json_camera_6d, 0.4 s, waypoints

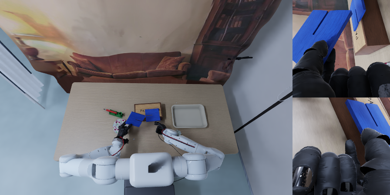R 76 222 1409, -49 -75 43, 0 -50 -87, 25, tips 8 -132 188, 6 -165 191, -6 -135 119, 4 -134 105, 26 -135 103. L -122 202 1289, 72 -68 -12, -29 -45 84, 6, tips 25 144 185, 23 161 180, -2 143 106, 14 142 90, 39 133 86. Camera 1410, 0 -50 -87
{"right": {"position": [0.076, 0.222, 1.409], "rotation": [-0.871, 0.426, -0.246, 0.000, -0.499, -0.867], "gripper": 0.025, "thumb": [0.008, -0.132, 0.188], "index": [0.006, -0.165, 0.191], "middle": [-0.006, -0.135, 0.119], "ring": [0.004, -0.134, 0.105], "little": [0.026, -0.135, 0.103]}, "left": {"position": [-0.122, 0.202, 1.289], "rotation": [0.626, 0.574, 0.529, -0.294, -0.454, 0.841], "gripper": 0.006, "thumb": [0.025, 0.144, 0.185], "index": [0.023, 0.161, 0.180], "middle": [-0.002, 0.143, 0.106], "ring": [0.014, 0.142, 0.090], "little": [0.039, 0.133, 0.086]}}

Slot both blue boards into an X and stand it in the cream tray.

{"right": {"position": [0.077, 0.206, 1.419], "rotation": [-0.880, 0.412, -0.238, 0.001, -0.500, -0.866], "gripper": 0.024, "thumb": [0.008, -0.132, 0.188], "index": [0.006, -0.165, 0.191], "middle": [-0.006, -0.136, 0.119], "ring": [0.004, -0.134, 0.105], "little": [0.026, -0.135, 0.103]}, "left": {"position": [-0.122, 0.202, 1.289], "rotation": [0.626, 0.573, 0.528, -0.294, -0.454, 0.841], "gripper": 0.000, "thumb": [0.024, 0.144, 0.185], "index": [0.023, 0.161, 0.181], "middle": [-0.002, 0.143, 0.106], "ring": [0.014, 0.142, 0.090], "little": [0.039, 0.133, 0.086]}}
